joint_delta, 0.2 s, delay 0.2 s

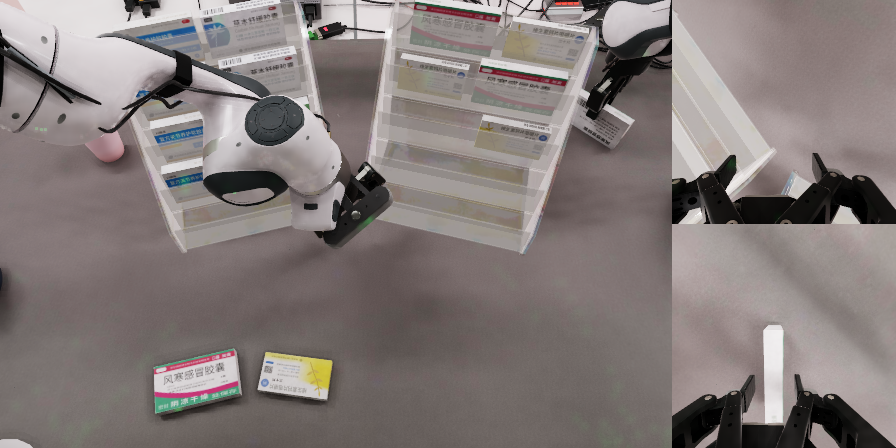R joints 0 39 1 -95 -3 136 -38, 686 -513 65, 1 -2 -100, 67 -75 3, 49. L joints -15 43 -33 -109 54 161 59, 446 -9 54, 21 -28 -94, -53 77 -35, 89. Camera -23 2 799, 52 3 -86, 0 -100 -4

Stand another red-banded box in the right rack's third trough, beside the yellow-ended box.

R500501500500500501500469 L498514501510498497506499
